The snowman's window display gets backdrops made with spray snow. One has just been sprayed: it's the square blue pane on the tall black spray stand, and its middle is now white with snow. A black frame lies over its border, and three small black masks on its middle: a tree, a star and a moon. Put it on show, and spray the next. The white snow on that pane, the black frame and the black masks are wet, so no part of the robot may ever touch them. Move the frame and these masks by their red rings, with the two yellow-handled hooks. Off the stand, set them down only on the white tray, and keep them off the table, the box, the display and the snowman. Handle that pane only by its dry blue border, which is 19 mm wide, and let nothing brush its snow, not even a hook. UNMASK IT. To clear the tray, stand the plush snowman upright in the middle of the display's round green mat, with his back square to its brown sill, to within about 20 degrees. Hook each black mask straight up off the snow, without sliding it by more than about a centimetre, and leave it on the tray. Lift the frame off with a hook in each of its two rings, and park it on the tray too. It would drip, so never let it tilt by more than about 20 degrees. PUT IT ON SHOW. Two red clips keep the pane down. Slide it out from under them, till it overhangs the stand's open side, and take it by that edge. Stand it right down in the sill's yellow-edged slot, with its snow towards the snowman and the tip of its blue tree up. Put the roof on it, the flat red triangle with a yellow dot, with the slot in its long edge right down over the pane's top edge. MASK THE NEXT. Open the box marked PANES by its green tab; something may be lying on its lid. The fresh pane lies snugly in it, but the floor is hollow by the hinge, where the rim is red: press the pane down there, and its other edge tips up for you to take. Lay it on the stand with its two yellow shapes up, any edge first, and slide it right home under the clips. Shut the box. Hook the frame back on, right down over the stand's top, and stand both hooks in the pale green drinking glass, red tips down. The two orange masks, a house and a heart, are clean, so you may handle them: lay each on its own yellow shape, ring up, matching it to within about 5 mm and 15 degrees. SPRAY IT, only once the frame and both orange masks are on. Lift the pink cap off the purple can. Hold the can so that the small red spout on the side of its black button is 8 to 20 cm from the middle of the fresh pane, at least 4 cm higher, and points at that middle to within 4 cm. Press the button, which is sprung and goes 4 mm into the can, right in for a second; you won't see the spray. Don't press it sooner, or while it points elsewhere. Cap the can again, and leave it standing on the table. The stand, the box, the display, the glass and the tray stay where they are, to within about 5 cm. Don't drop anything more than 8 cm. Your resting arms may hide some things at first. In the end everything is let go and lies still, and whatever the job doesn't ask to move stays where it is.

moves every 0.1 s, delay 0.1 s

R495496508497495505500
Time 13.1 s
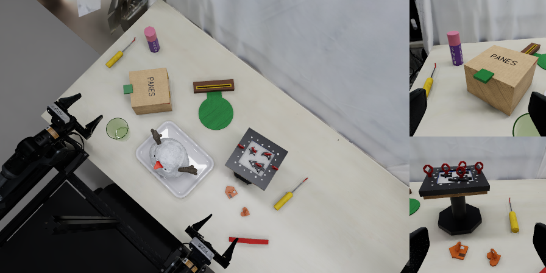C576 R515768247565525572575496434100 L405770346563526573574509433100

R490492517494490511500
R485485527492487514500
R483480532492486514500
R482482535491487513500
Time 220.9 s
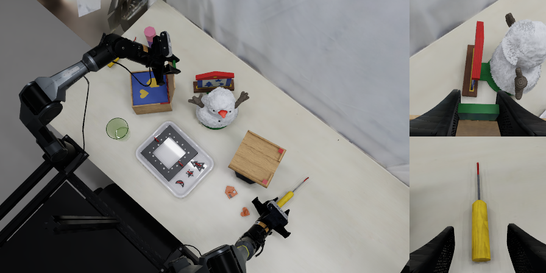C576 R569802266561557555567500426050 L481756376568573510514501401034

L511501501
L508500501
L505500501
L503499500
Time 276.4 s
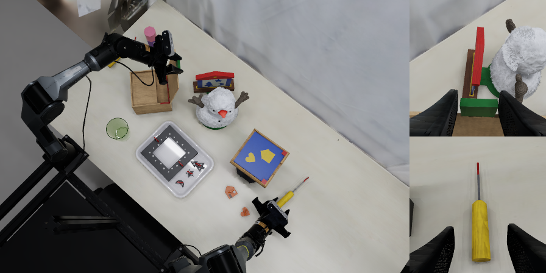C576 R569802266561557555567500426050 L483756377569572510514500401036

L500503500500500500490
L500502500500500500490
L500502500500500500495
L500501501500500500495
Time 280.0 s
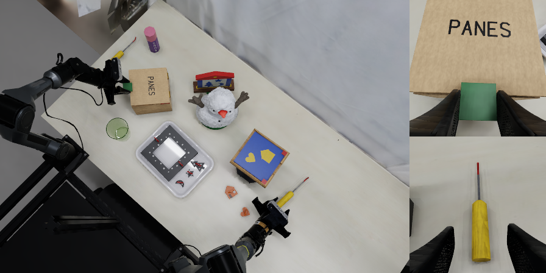C576 R569802266561557555567500426050 L432789370558581509514501401034

L495512499
L495509499
L495507499
L496506499
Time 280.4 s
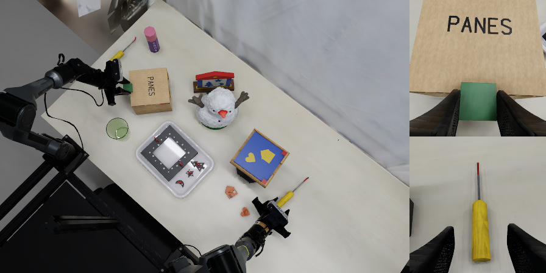C576 R569802266561557555567500426050 L432790370558581509514501401034

L496506499
L496505499
L496504499
L497504499
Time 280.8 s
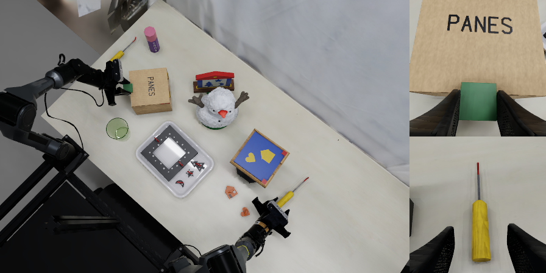C576 R569802266561557555567500426050 L432791370557582509514501401034

L497503499
L497502499
L498502499
L498502499
L498502499500500501522
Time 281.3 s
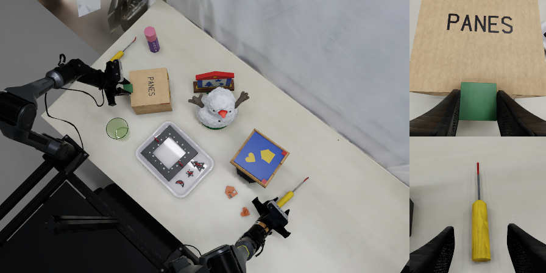C576 R569802266561557555567500426050 L432791370557582509514501401034

L498501499500500501522
L500498499500501500511
L504494499
L504494499
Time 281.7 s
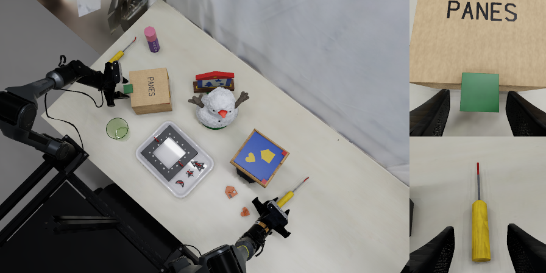C576 R569802266561557555567500426050 L430794370554584510514502401055

L504494500
L497482500
L490470501
L485467502502498500500
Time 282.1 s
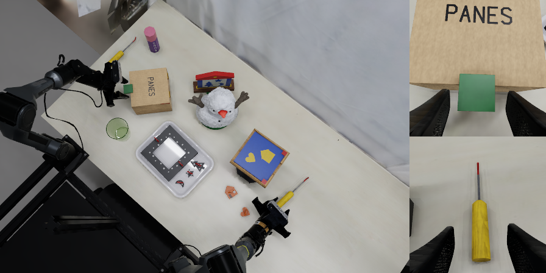C576 R569802266561557555567500426050 L429790370556583509514501401055

L484470503503497503500
L485482510506493508500
L486492517508489511500
L486499524512486512500
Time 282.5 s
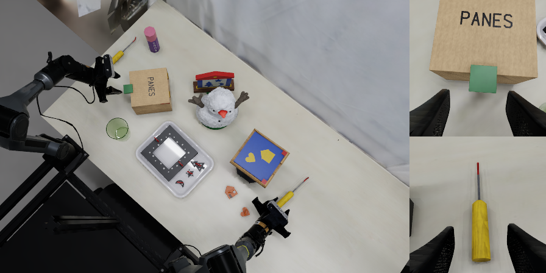C576 R569802266561557555567500426050 L424783371549586514520505402055

L487500528515484511500
L487502531517484509500
L487505530517483507500
L488512529517483502500
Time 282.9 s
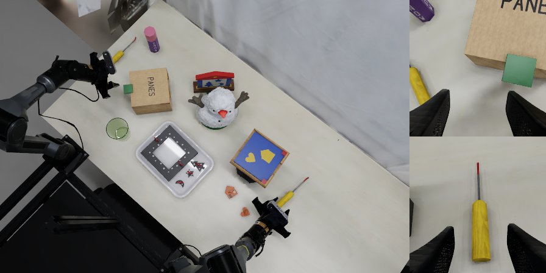C576 R569802266561557555567500426050 L419785380534587535536523410055

L489516529517483498500
L491520528515484493495
L492523527513484490495
L489519526512486490500
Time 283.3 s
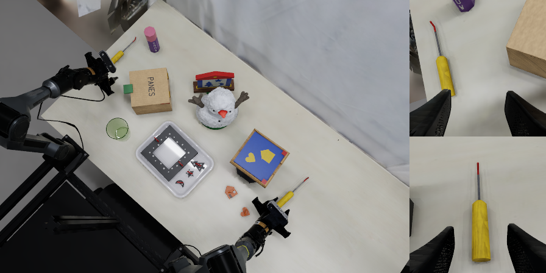C576 R569802266561557555567500426050 L416792388528579554553534422050

L492513520509490489500
L492513520508492486500
L495515522506494481500
L495516524505495479500
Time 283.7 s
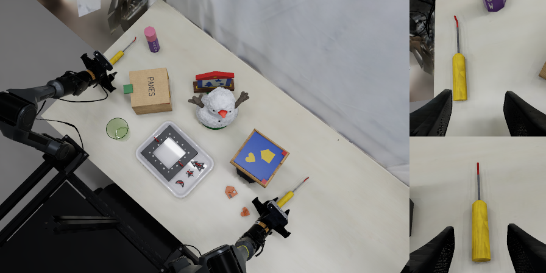C576 R569802266561557555567500426050 L411797395528572564566534433050

L498509517503497483500
L500505514501500484500
L499504513500501485500
L499504513499502485500
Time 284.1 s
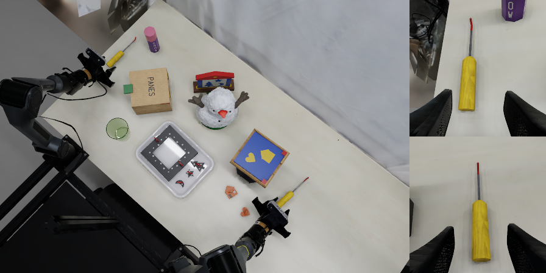C576 R569802266561557555567500426050 L408802401537565566576520438050

L503500511501502489500
L503497510501502490500
L502496509501502491500
L500496509500502491500
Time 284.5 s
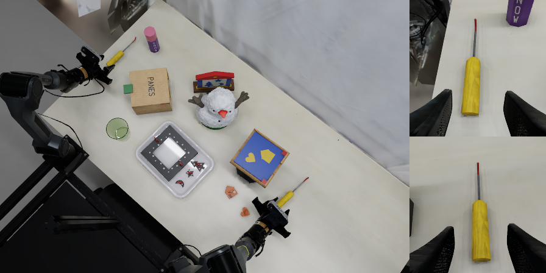C576 R569802266561557555567500426050 L406803405544562565578511438050

L500497508500502491500
L500497508500502491500
L501497508499503491500
L502496506500503493500
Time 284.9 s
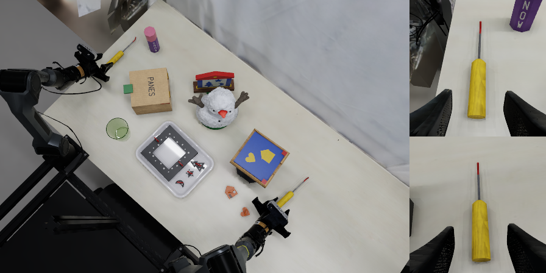C576 R569802266561557555567500426050 L404804407548560564578503438050

L504496504501502495500
L505496502502502497500
L505496501502502498500
L505495502502502498500
